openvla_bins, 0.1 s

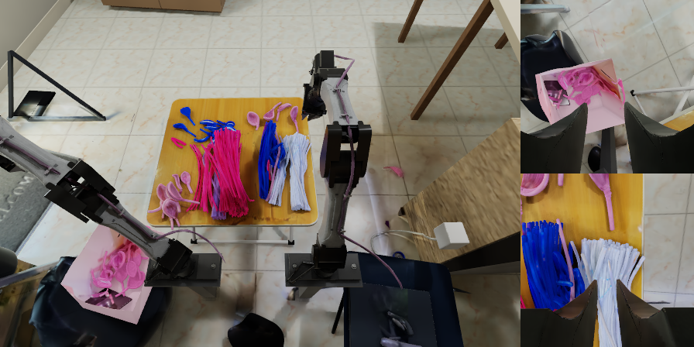R 160 -200 1001, -13 6 99, 98 14 13, 18. L -632 -30 772, -42 21 88, 50 -76 42, 35. Camera 914, -2 -50 -87

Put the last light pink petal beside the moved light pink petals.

134 132 119 127 130 123 68 128 128 128 128 128 128 106
